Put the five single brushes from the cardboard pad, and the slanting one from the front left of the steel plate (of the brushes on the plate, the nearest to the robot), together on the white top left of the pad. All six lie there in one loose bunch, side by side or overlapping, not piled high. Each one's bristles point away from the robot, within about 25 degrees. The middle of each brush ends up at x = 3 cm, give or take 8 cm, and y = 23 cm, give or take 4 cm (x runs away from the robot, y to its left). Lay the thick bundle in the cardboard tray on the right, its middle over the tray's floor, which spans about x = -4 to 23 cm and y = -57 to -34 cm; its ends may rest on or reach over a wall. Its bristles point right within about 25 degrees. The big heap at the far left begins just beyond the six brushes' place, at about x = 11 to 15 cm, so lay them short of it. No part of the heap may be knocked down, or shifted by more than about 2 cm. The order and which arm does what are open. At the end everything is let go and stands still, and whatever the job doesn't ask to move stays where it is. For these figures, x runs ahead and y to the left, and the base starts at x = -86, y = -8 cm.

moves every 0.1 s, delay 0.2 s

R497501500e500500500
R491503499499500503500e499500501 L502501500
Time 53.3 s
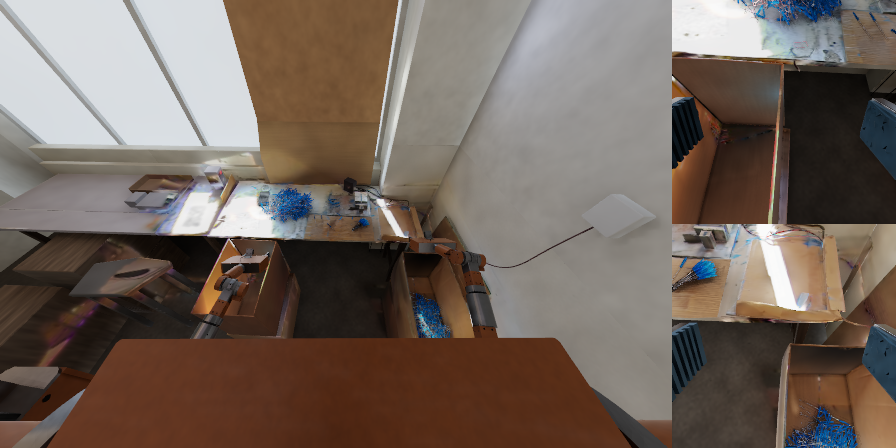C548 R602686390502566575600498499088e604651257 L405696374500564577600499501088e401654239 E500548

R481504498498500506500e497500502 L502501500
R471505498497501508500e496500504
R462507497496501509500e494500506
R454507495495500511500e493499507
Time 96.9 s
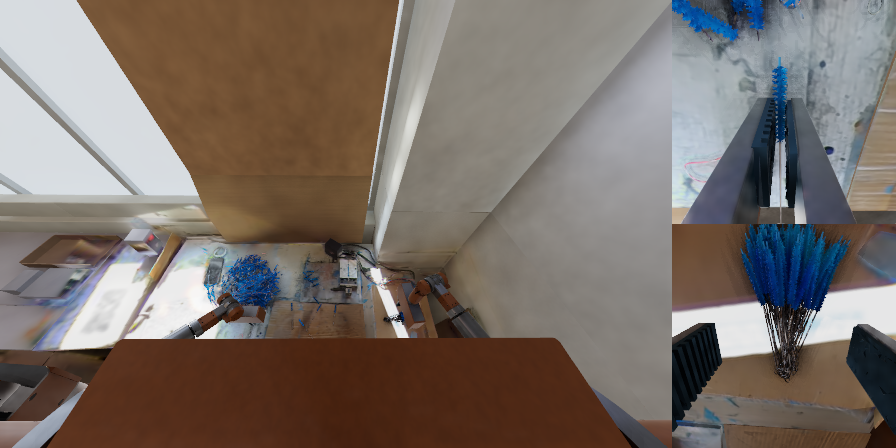C548 R572730316500600500510500400070e613651249 L400741311500600500600500497005e362643247 E500548

L498507500
L499505500
L500502500500501500514
L501500499500501499512
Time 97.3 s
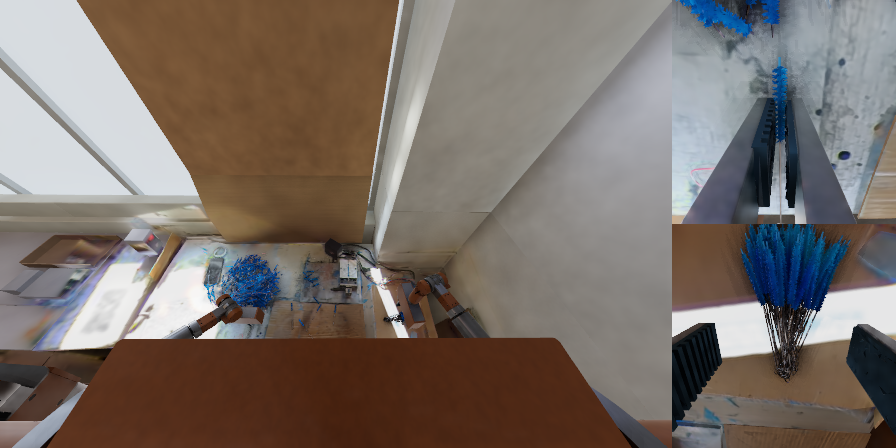C548 R572730316500600500510500400070e613651249 L398744311499600500600501497005e362643247 E500548

L500493500500500500512
L499488500500500500505
L500486501
L499486500
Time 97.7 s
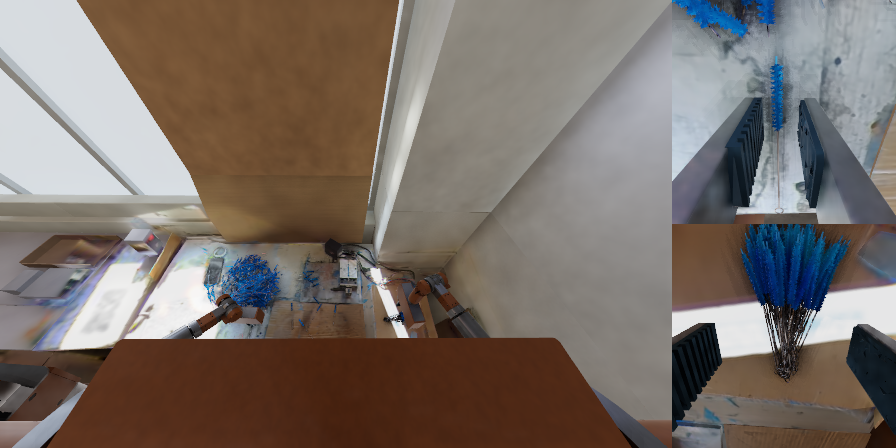C548 R572730316500600500510500400070e613651249 L398742311500600500600500495020e361643247 E500548

L500491500
L500498500
hold
hold
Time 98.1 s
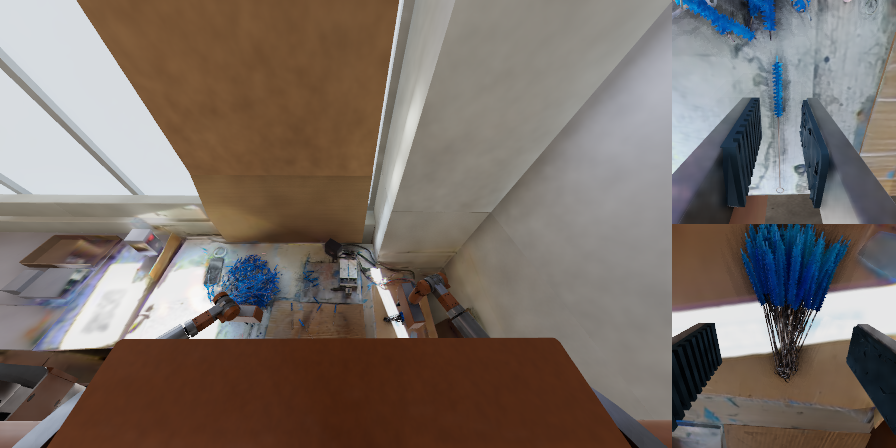C548 R572730316500600500510500400070e613651249 L399738311500600500600500495021e359642246 E500548

hold
L509502503500498500500e509504503
L532506511499494500500e530514511
L561508520499490500500e556523520
L585503528500489499500e573523527
L593495530501489499500e578517530
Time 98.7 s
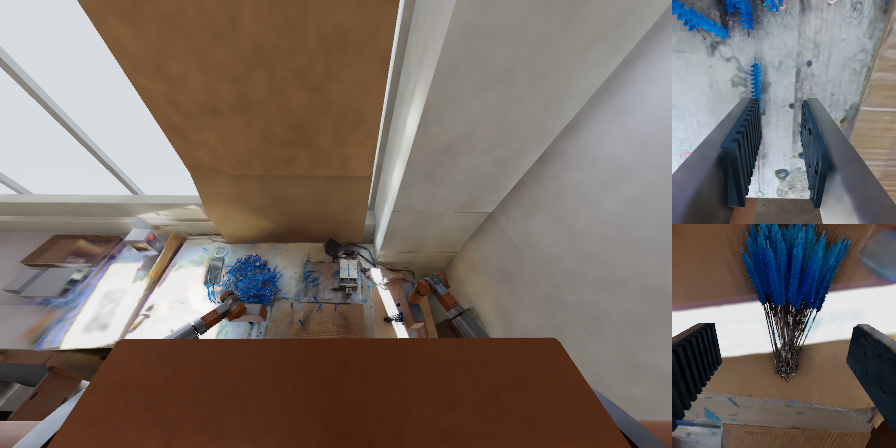C548 R572730316500600500510500400070e613651249 L402740312499600499600501500021e364644248 E500548

L582489527501492499500e569508527
L556489518501496499500e545502518
L524494508e519500508
L505499501
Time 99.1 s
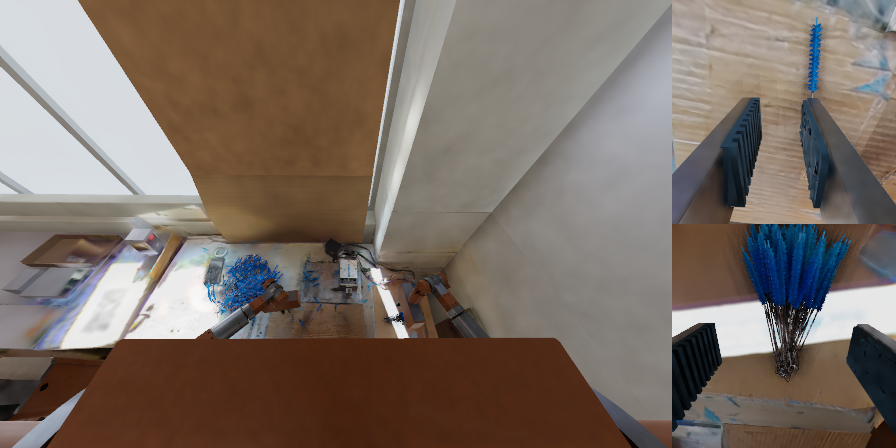C548 R572730316500600500510500400070e613651249 L440738324500600500599500515021e396651259 E500548

hold
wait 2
L500504501
L499507502
L499507502500499500500
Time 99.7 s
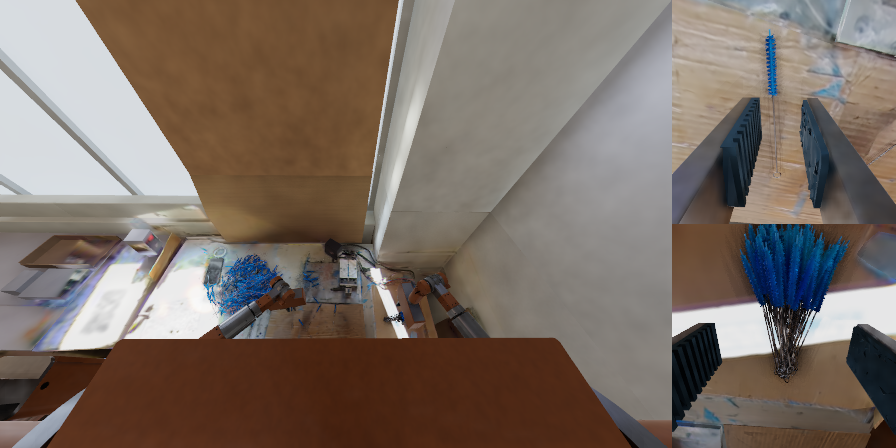C548 R572730316500600500510500400070e613651249 L444737325500600500599500516021e399651261 E500548

L499505501
L500505501
L500505502
L500505501
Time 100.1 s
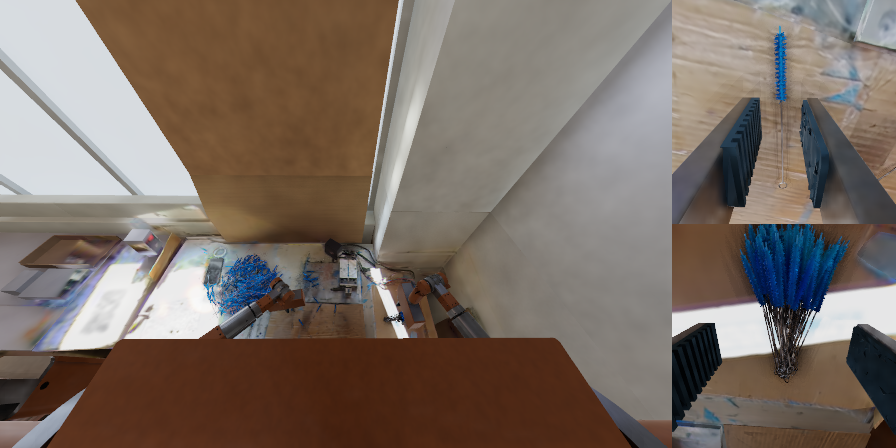C548 R572730316500600500510500400070e613651249 L443740325500600500599501517021e400651261 E500548

L499505501
L500504501
L500502501
L500503501500499500500
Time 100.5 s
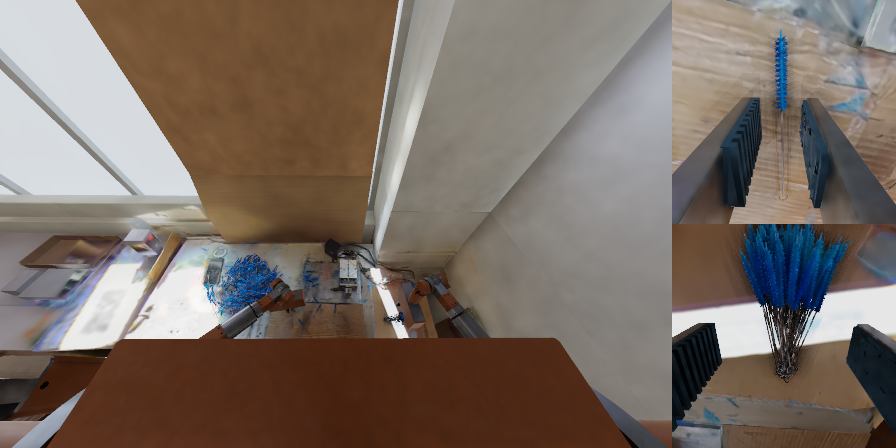C548 R572730316500600500510500400070e613651249 L442743325499600500599501517021e400651262 E500548

L500504500
L500504500
L500503500
L500503500
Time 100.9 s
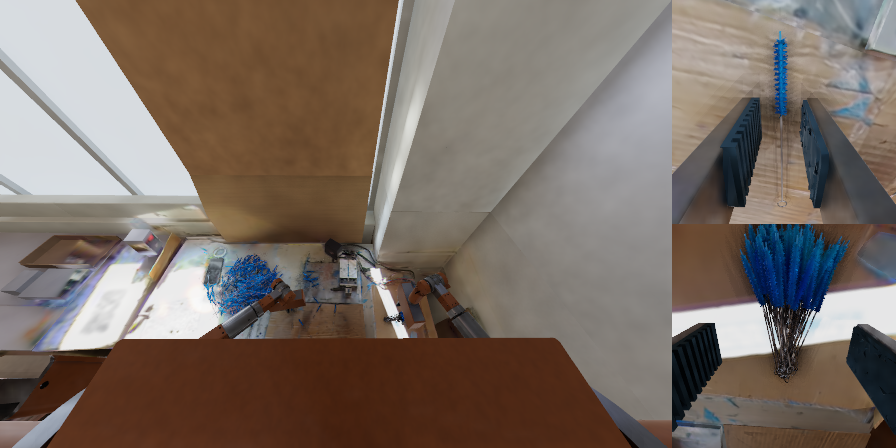C548 R572730316500600500510500400070e613651249 L442744326499600500598501518021e401651262 E500548

L500504500
L500504500
L500504500
L500503500
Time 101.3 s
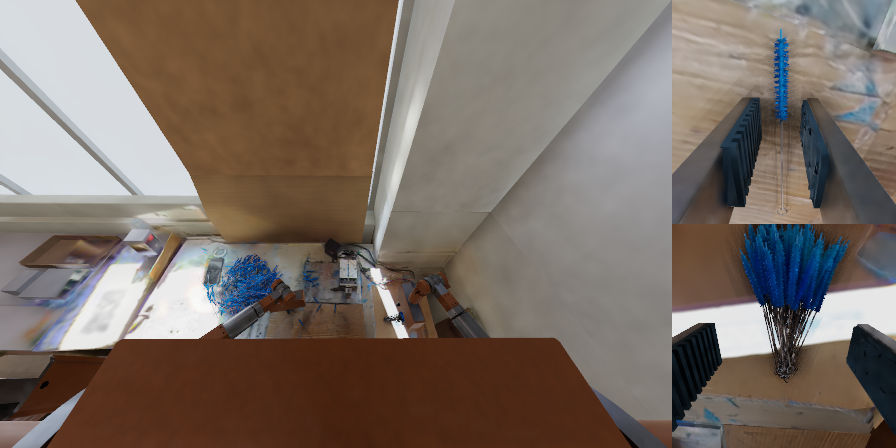C548 R572730316500600500510500400070e613651249 L442746326499600500598501518021e401651262 E500548

L500503500
hold
hold
hold
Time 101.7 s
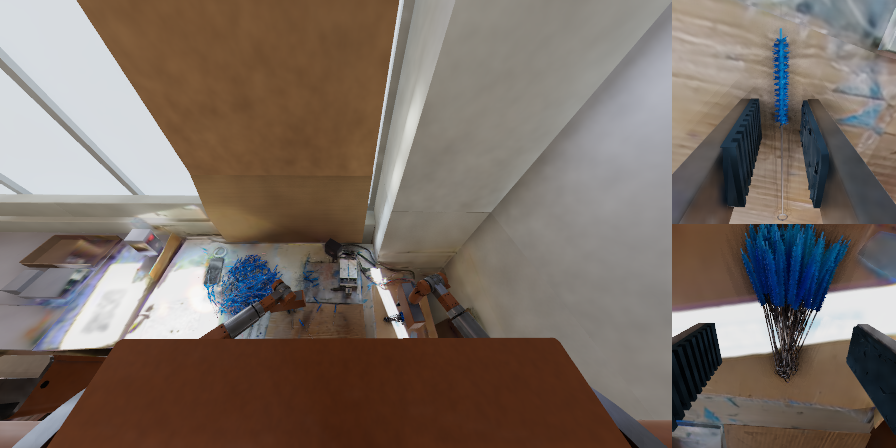C548 R572730316500600500510500400070e613651249 L442746326499600499598501517021e401651263 E500548

hold
hold
L501500500500499500478
L500500500500499500478
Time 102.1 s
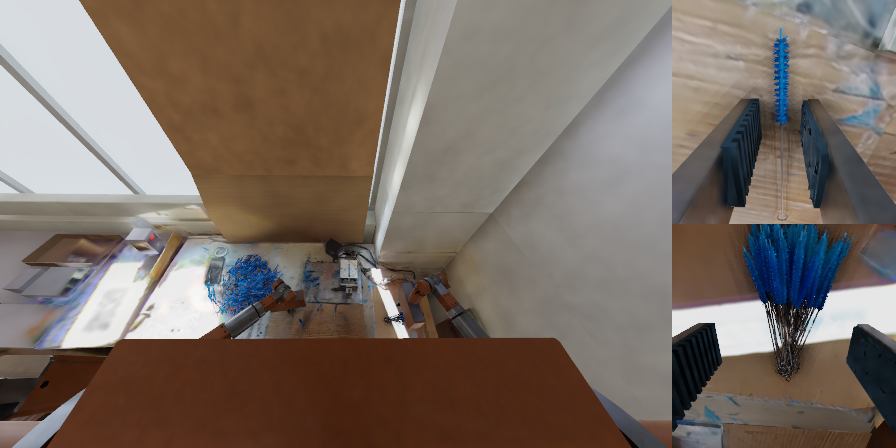C548 R572730316500600500510500400070e613651249 L443746326500600500599500517021e402651263 E500548

L500500500500500500487
L500500500500500500495
L500500500500500500495
L500500500500500500495
